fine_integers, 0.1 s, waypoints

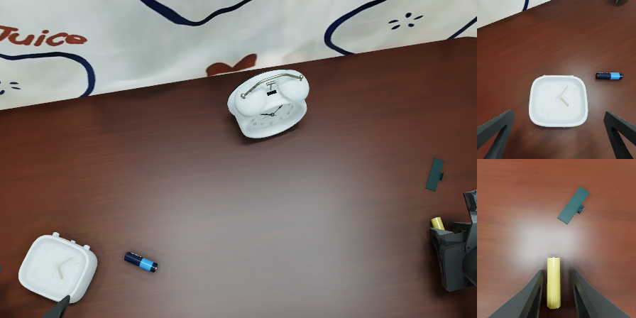R 419 -273 16, 57 5 -82, 10 -100 1, 32. L 414 312 87, 63 -36 -69, -50 -87 -1, 99. Camera 352 48 739, 29 -4 -96, -13 -99 0
41910,-27324,1569,-29692,-1511,-9392,3246,41360,31232,8681,26295,-7053,11204,9910

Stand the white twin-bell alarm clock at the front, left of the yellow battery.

41362,-27126,3849,-29607,-1617,-9392,3384,41363,31250,8668,26264,-7061,11171,9999
